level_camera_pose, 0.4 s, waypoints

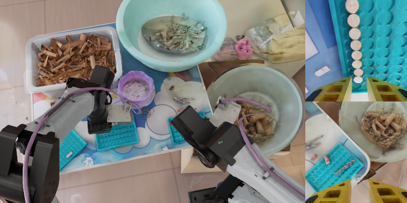R 169 723 219, 28 82 50, 87 0 -48, 17. L -158 828 264, 0 100 -1, 17 -1 -99, 17. Camera 857, 0 92 38, 100 0 0
R542681305528582550587500452017 L461707316500600499517499401017

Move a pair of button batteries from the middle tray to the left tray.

R542681305528582550587500452018 L461710316500600500517500401018
